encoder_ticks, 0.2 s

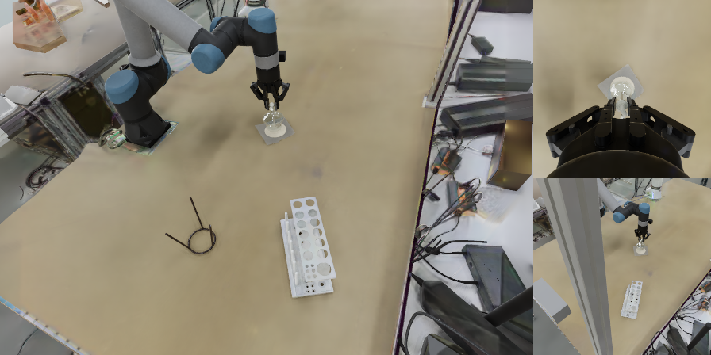R joints -175 -79 116 -126 -90 -98, 481 175 121, 0 1 -100, 98 21 0, 22. Camera 883 -585 736, -34 55 -76, 90 42 -11
53,1145,3366,610,1028,938,22

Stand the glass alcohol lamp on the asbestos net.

58,1161,3376,582,1028,943,0
